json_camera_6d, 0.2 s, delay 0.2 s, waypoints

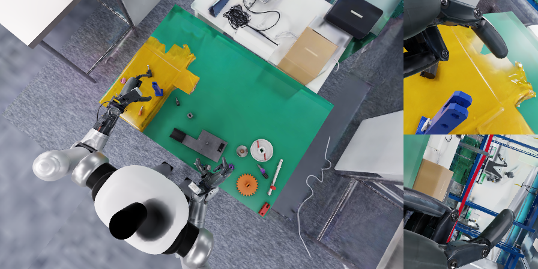R 41 100 761, -19 -98 -9, 84 -11 -53, 104, tips 105 101 75, 61 171 146, 33 96 74, 11 104 76, -12 113 68. L -269 -239 955, 86 -13 49, -8 92 38, 97, tips 63 -103 115, -2 -175 153, -10 -96 73, -31 -98 75, -50 -97 68. Camera 1117, 1 -13 -99
{"right": {"position": [0.041, 0.100, 0.761], "rotation": [-0.513, 0.176, -0.840, 0.838, -0.113, -0.534], "gripper": 0.104, "thumb": [0.105, 0.101, 0.075], "index": [0.061, 0.171, 0.146], "middle": [0.033, 0.096, 0.074], "ring": [0.011, 0.104, 0.076], "little": [-0.012, 0.113, 0.068]}, "left": {"position": [-0.269, -0.239, 0.955], "rotation": [0.503, 0.370, -0.781, -0.079, 0.920, 0.385], "gripper": 0.097, "thumb": [0.063, -0.103, 0.115], "index": [-0.002, -0.175, 0.153], "middle": [-0.010, -0.096, 0.073], "ring": [-0.031, -0.098, 0.075], "little": [-0.050, -0.097, 0.068]}}

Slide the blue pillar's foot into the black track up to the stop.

{"right": {"position": [0.041, 0.100, 0.761], "rotation": [-0.513, 0.176, -0.840, 0.838, -0.113, -0.534], "gripper": 0.104, "thumb": [0.105, 0.101, 0.075], "index": [0.061, 0.171, 0.146], "middle": [0.033, 0.096, 0.074], "ring": [0.011, 0.104, 0.076], "little": [-0.012, 0.113, 0.068]}, "left": {"position": [-0.283, -0.259, 1.020], "rotation": [0.629, 0.142, -0.764, -0.004, 0.984, 0.180], "gripper": 0.097, "thumb": [0.063, -0.103, 0.115], "index": [-0.002, -0.175, 0.153], "middle": [-0.010, -0.096, 0.073], "ring": [-0.031, -0.098, 0.075], "little": [-0.050, -0.097, 0.068]}}
